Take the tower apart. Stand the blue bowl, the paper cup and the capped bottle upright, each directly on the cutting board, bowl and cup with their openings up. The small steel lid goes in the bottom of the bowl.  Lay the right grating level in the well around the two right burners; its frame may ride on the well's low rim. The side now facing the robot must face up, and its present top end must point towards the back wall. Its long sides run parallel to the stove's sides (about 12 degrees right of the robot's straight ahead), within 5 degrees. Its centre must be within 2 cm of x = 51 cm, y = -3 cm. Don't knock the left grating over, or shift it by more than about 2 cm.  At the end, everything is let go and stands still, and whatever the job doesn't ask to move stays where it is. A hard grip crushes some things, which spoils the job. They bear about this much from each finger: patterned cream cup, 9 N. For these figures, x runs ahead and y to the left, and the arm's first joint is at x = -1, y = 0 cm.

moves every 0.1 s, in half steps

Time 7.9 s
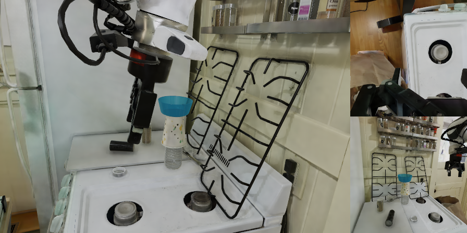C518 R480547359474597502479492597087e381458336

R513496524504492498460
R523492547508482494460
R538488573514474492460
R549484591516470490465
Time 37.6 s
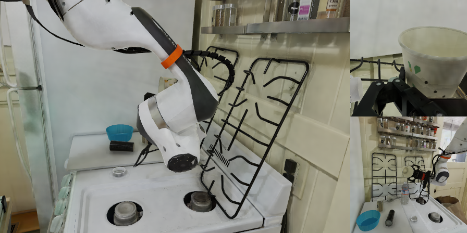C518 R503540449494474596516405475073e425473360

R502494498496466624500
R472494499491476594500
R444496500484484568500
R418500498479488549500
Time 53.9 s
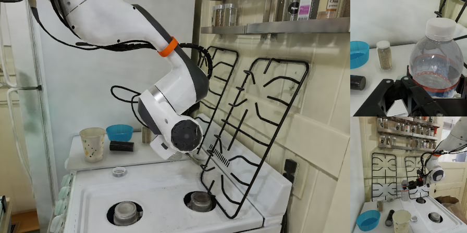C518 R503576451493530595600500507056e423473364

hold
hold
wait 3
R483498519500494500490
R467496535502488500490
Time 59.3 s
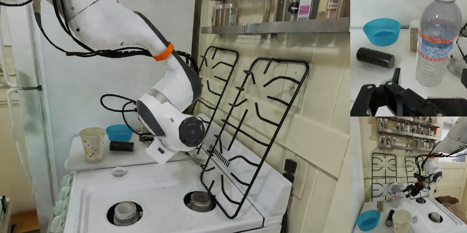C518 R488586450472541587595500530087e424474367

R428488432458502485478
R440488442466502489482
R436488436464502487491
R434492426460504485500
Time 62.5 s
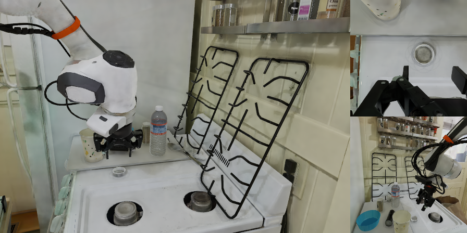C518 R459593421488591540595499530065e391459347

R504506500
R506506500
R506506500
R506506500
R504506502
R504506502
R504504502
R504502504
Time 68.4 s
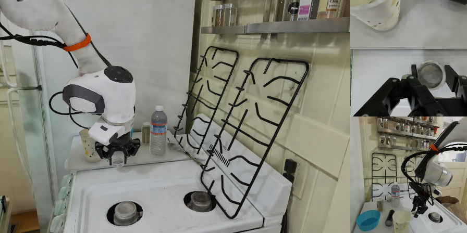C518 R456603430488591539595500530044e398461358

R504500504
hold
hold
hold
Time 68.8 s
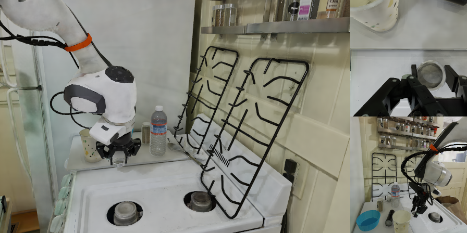C518 R457603431488591539595500530044e398462359

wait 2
R498476508
R496452516500496500490
R489446544502490500490
R478444569504484502490
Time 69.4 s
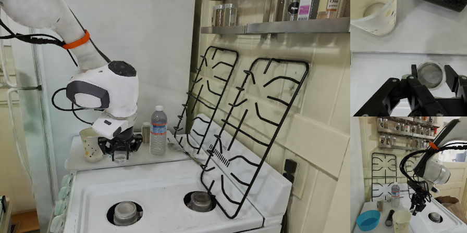C518 R457601433488592538595500532044e398461358

R472452583504480502490
R469464591502478502490
R471474593500476502490
R473484597500476502490
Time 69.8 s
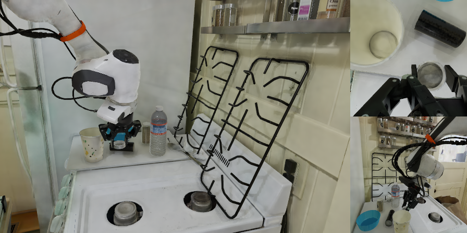C518 R453593447483591538590499544044e397462360

R477492599500476502490
R479498601498476502490
R479500603498476502490
R479502603498476502490
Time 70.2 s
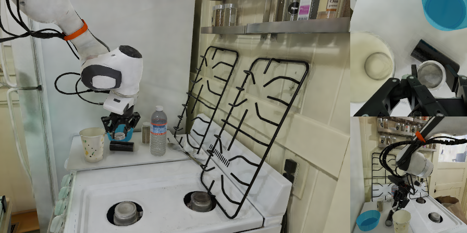C518 R450592461479591535584499554044e399464367

R479502605498476502490
R479502605500476504490
R486504576500482504490
R486506576500482502490
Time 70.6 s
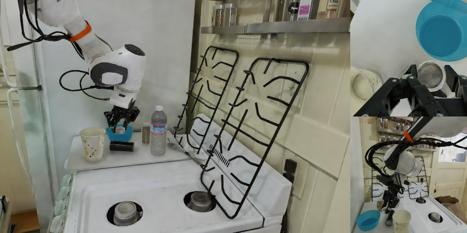C518 R447591473475591533578499562044e402468374

R486506574498482502490
R482502579500480502490
R482502575500482502490
R486502554500488502490
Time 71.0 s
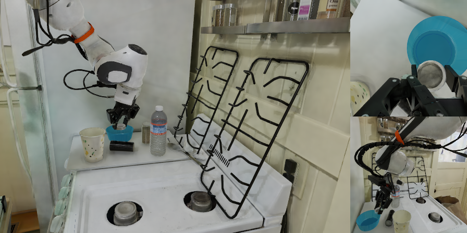C518 R445592484472591530572499569044e404472380

R489504544500488502490
R489502538498490504490
R489500536498490504490
R489500534500492502490
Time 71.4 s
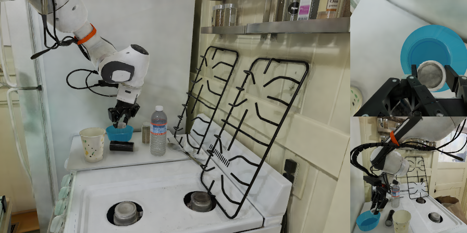C518 R445592489471591529569499572044e405474384

R487500532500492502490
R487500530500492502490
R485500528500492502490
R487500528500492502490
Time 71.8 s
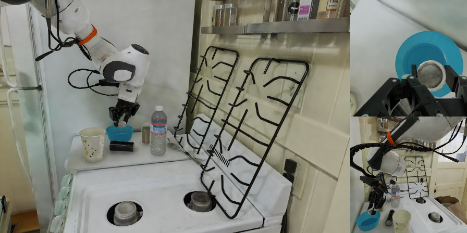C518 R444592492471591528567499574044e405476386

R489500522500494502490
R488500516
R490500510
R490498508
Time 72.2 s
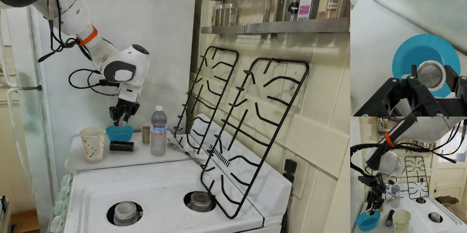C518 R444592494470591528566499575044e406477387

R490498506
R490498506
R490498506
R494500504
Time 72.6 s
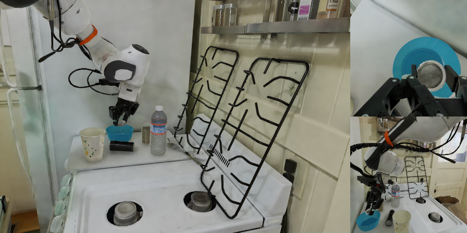C518 R443592494469591527565499576044e406477387

hold
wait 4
R498518502
R496538504
R494558504
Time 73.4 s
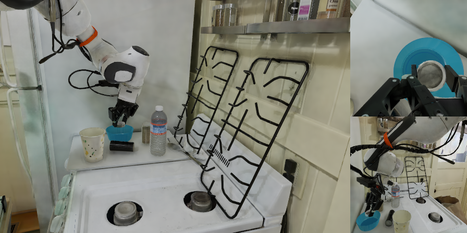C518 R442594494468591526565501576044e406478388

R498572508
R502568512
R504560514
R504538516506502500490
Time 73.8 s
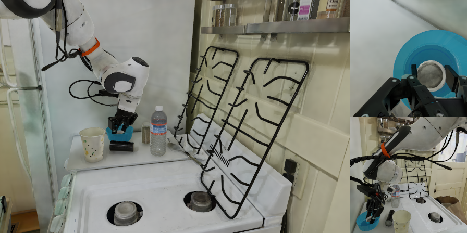C518 R442604493468592524565503576044e408481392

R502520516508502500490
R502506516508502500490
R502500516508502498490
R502498514508502498514
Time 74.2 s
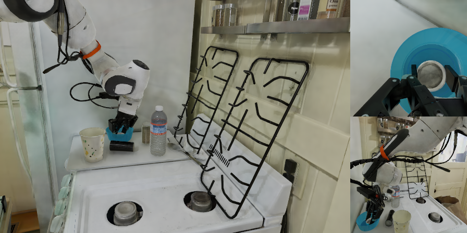C518 R442606494468592524564503577044e409483393

R502498512508502498511
R502470512508502498511
R502440512508504498505
R504396502508506500484
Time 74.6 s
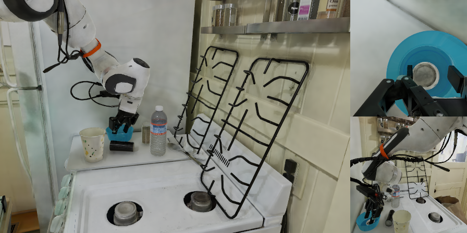C518 R443603496469591526564501576053e408482392

R504358488506508500484
R517354452510522504488
R530362417514534504500
R531396395516540506500
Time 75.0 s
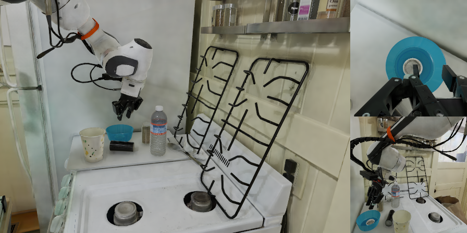C518 R448584494472590534571496570039e405474384

R529424383516542506500
R525444391516540504500
R523452397516540504500
R525454401518538501500
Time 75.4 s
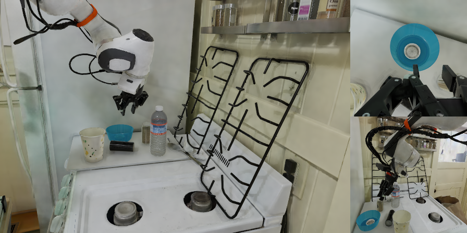C518 R455575481477586546584493555039e401466371

R525454405518536501500
R531454403518536501500
R535454403518538499500
R537456407518536499500
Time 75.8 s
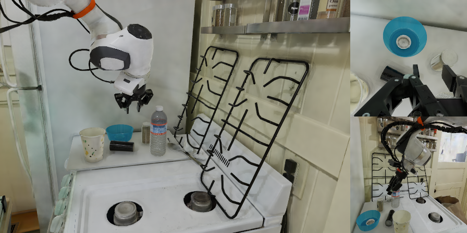C518 R463569471485582556592491538039e397462361

R539460409518536499500
R543462409518536501500
R544466413518536501500
R550468413518536499500
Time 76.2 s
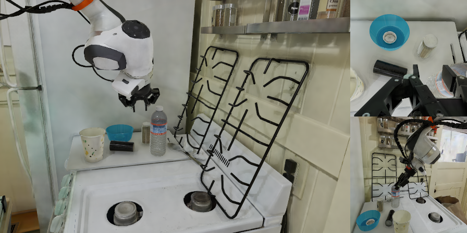C518 R471564461495577564597489521039e394460354

R552470414518536499500
R552472416518536499500
R556476418518536499500
R560478418516536500500
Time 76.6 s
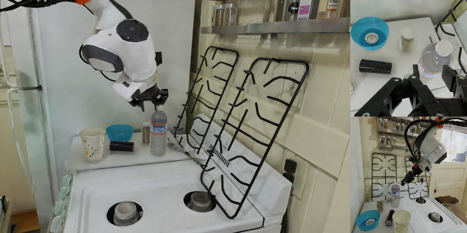C518 R482560451506571570599489503039e393459349

R562480420516536502500
R564482420516536502500
R564482422516536502500
R566484422516538500500
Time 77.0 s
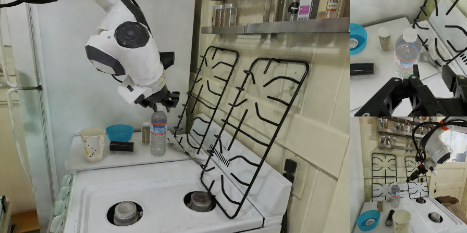C518 R493558442518565574598491485039e393459347

R566484422516538500500
R566482424516538500500
R568482424516536500500
R572480426516536500500
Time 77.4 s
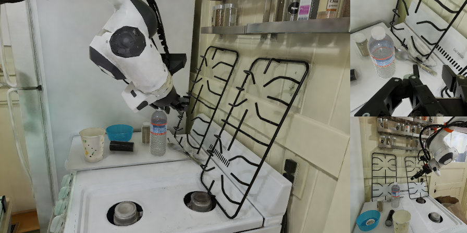C518 R504556432530559575594494467039e394459346

R576480426516538500500
R578482426516538502500
R580486428514538502500
R582490428514538502500
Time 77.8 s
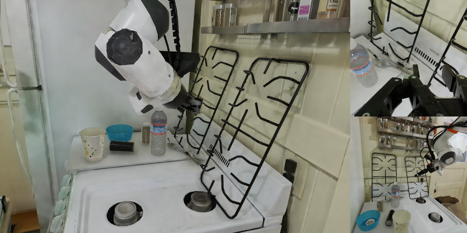C518 R515552422542553574587498451039e395459345

R584494430512538502500
R586498430512540502500
R582498432510538502500
R574500438508534502500
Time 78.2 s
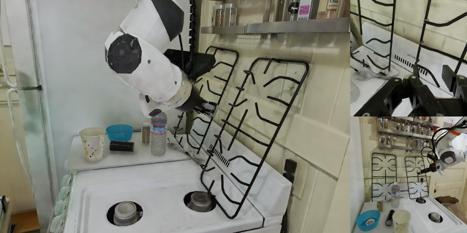C518 R526549414554547570578504437039e398460346

R562502446506530502500
R543506461504522502500
R535506465502518502500
R529506465502518502500
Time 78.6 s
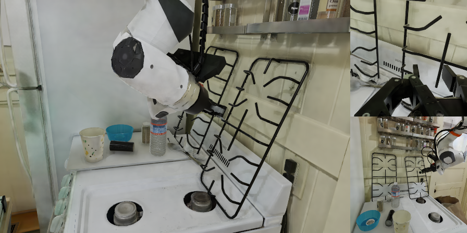C518 R533549410560545567572507431039e400460348

R529506465502518502500
R527506465502516502500
R523506467500516502500
R521506469500514502500
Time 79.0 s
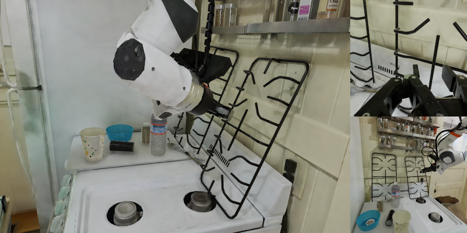C518 R536548407563543565569509428039e402461348

R521506469500514502500
R521508469500514502500
R517508471500514502500
R511510476498512502500
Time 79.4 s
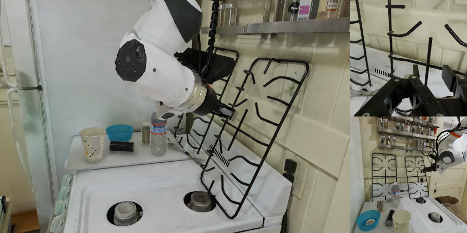C518 R538547405564542564567510426039e402461349

R507510480498510502500
R503510482496508502500
R503510482496508502500
R503510482496508502500
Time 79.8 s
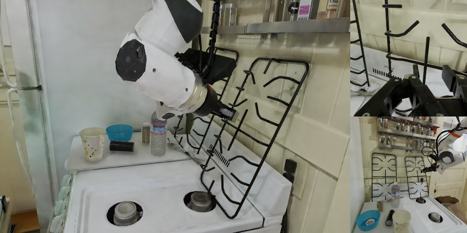C518 R539548404565543562565510425039e403461349

R502508486498506502500
R500504492
R500502496
hold
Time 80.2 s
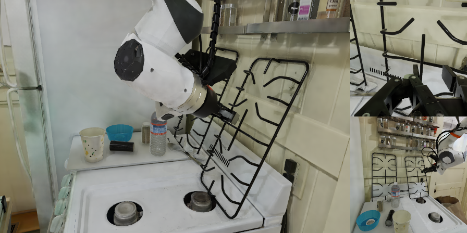C518 R539549403566544561564510423039e403461349

hold
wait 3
R510508516
R523516529502500500500
R541528547
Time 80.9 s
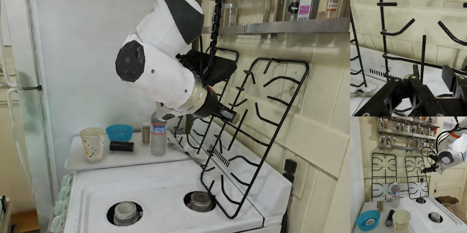C518 R540549405567544560563510423039e404462351

R556540560504498502500
R549536551
R551536551
R553534550
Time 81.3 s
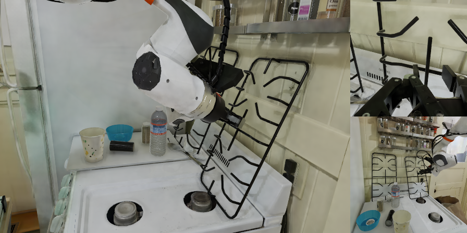C518 R546554410566544560563510423039e410465357

R549526549
R545524547506498502500
R533518535506498502500
R523510523506498502500
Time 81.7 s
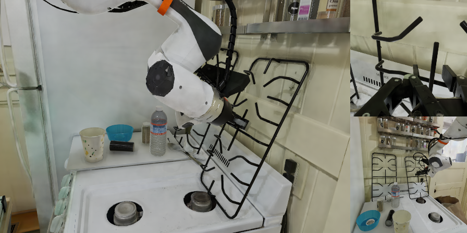C518 R552558416566544560564509424039e416469363

R514504516506498502500
R510500512508498502500
R506498510508498502460
R502496506508498502460
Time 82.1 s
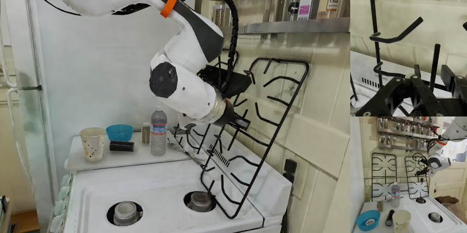C518 R553559417566544560564508424036e417470364

R500496504508498502464
R500496504508498502473
R498496502506498502482
R498496502506498502491
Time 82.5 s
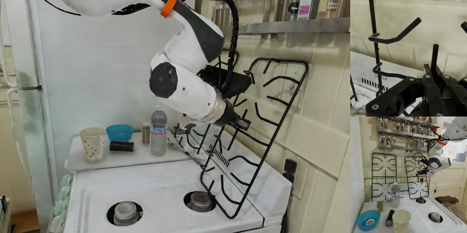C518 R553559417567544560564509423008e417470364

R492478502508498502492
R488460500508498500492
R484436498508498498492
R478412497508498498492
R478414497508498498492
R478414499510498496492
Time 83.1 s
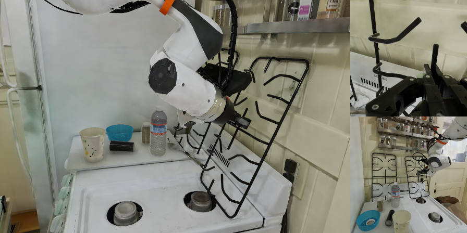C518 R553557416567545559563508423008e416469364

R480422503510496496492
R480432503510496498492
R482438505510496498492
R482440505508496498492
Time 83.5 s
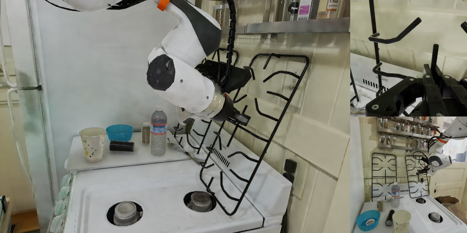C518 R552555416567544560563509423008e415468362

R486440504508496496492
R490446502508498496492
R496460498506498496492
R500478496
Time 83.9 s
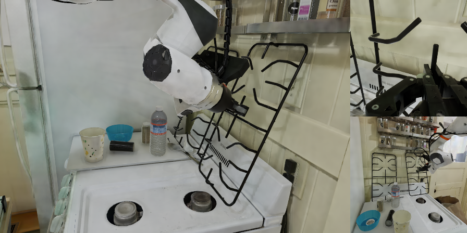C518 R550548417567541562564510424008e412466359

R502496498
R504506502
R504512506
R504508508
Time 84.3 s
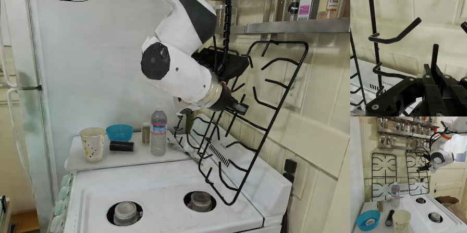C518 R549547416567541562564510424008e411465358

R506506506
R508504504
R510504502
R510504502
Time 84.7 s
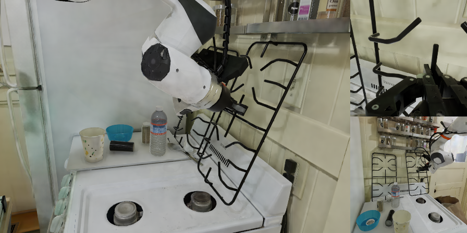C518 R549548417566541563565510425008e411465359

R510502500
R510498500
R510496500
R508494500
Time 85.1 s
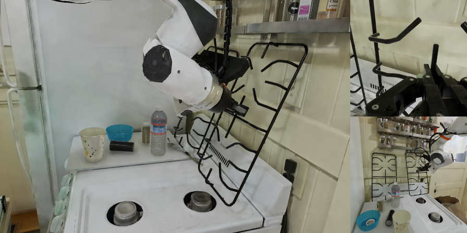C518 R550548417566541563565510425008e412466359

R504496500
hold
hold
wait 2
R480510495498502510492
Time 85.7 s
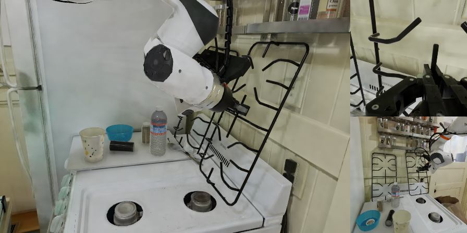C518 R551548416567541563565510425008e412466359

R462518487495502518492
R435530478491502530492
R411538471489504538492
R411528475491504534492
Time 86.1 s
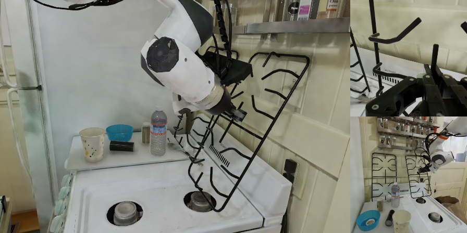C518 R546553414560552561563515424008e411465358

R401520473491504534492
R393518469491504536492
R403512471493504530492
R399516469491506532492
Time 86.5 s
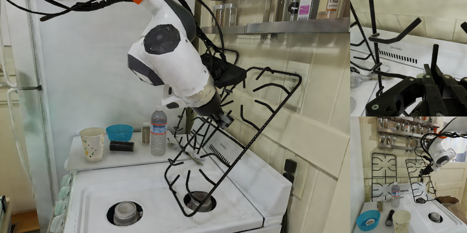C518 R536558411549566557560522423008e406463355

R393520467491506534492
R407516473493504530492
R403522475493504532492
R401528475493502538492
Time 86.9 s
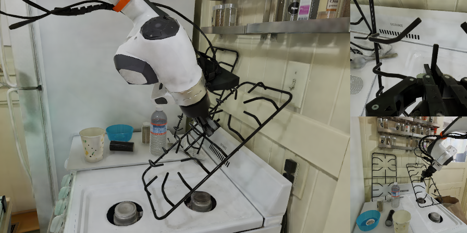C518 R526564407538577551554526420008e402461351

R417520478495502530492
R419528474495502534492
R419538474493502538492
R419552474491502546492
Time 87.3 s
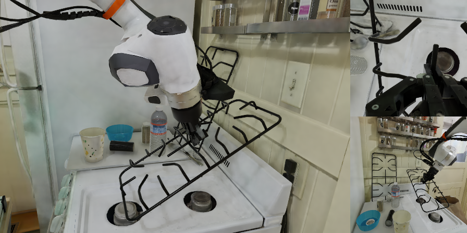C518 R516570404523585547548532418008e401461349

R421562476489502548492
R433572480487504548492
R444580484485502550492
R458588487483502548492
